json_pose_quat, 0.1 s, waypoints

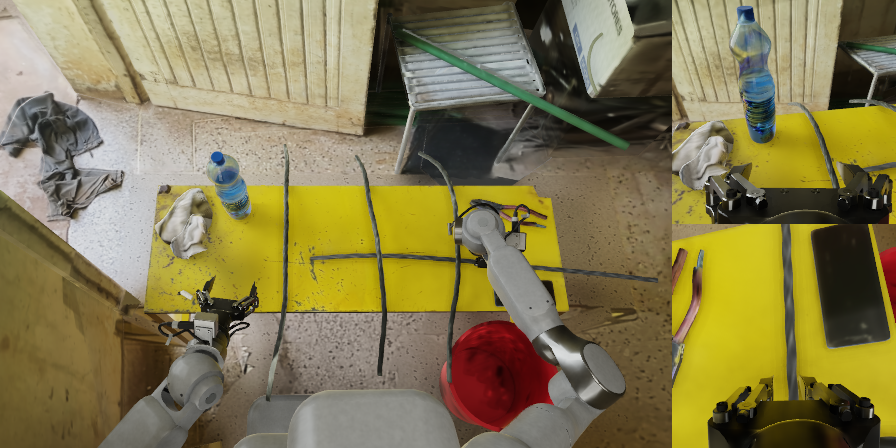R 531 -410 47, 13 -28 -95, -98 12 -17, 26. L 422 211 220, 81 -11 -57, -13 -99 0, 88. Camera 68 9 1407, 38 -2 -92, -1 -100 2
{"right": {"position": [0.531, -0.410, 0.047], "rotation": [0.041, 0.648, -0.746, 0.149], "gripper": 0.026}, "left": {"position": [0.422, 0.211, 0.220], "rotation": [0.030, 0.885, -0.057, 0.461], "gripper": 0.088}}

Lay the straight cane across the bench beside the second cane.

{"right": {"position": [0.528, -0.416, 0.023], "rotation": [0.040, 0.646, -0.747, 0.150]}}
